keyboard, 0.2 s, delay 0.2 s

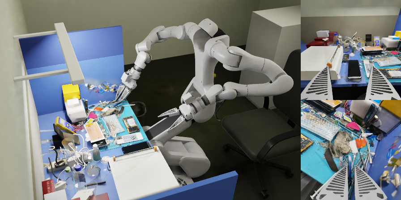R -213 1190 1742, -52 81 -28, -74 -25 63, 16. L 76 1066 1329, -86 39 -32, -34 1 94, 119. Camera 1228, 0 56 83, 100 0 0

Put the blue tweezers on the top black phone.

R> f2
